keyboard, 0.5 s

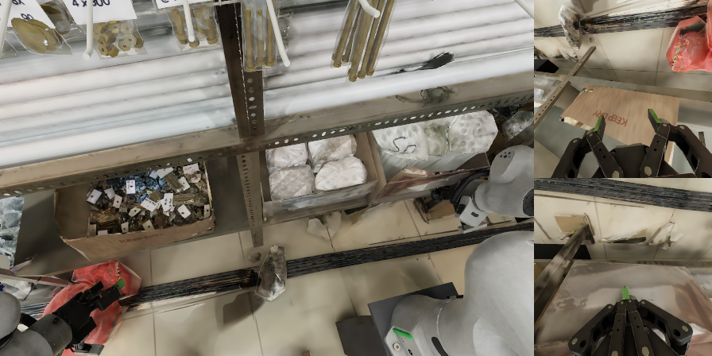R 578 900 395, -11 88 47, -94 7 -34, 0. L -455 885 92, 27 68 68, -91 41 -4, 88. Camera 1002, 0 90 44, 100 0 0

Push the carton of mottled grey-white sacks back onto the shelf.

R> a1 r1 w14 i1
